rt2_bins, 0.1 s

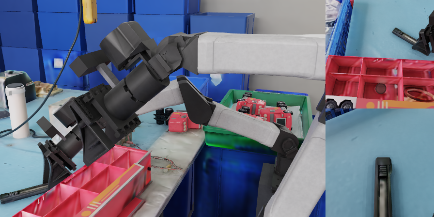R 597 77 13, 48 65 -59, 79 -61 -2, 45. L 337 234 226, 75 1 -66, 2 -100 0, 74. Camera 20 752 507, 33 -89 -31, -94 -35 0

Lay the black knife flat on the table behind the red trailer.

0 127 125 147 129 126 129 100 128 128 128 128 128 128 0
